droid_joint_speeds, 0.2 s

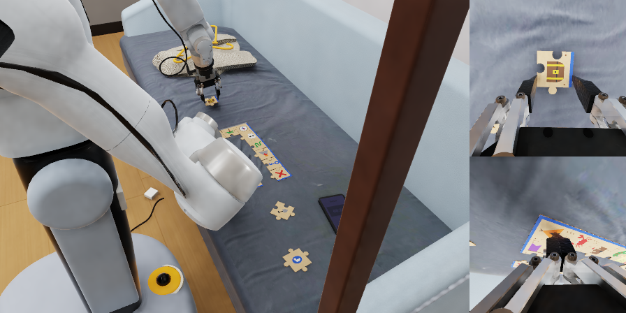R joints -22 75 -67 78 -92 18 -48, 397 85 11, 42 22 -88, -47 89 -1, 0. L joints -18 -59 138 -52 129 1 -16, 497 523 35, 16 19 -97, 99 -8 15, 50. Camera 81 -682 823, 30 70 -64, 92 -40 -1

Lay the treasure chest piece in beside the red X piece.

[0.00, 0.00, 0.00, 0.00, 0.00, 0.00, 0.00, 1.00, -0.06, 0.08, -0.27, -0.21, -0.47, -0.45, 0.04, 0.60]
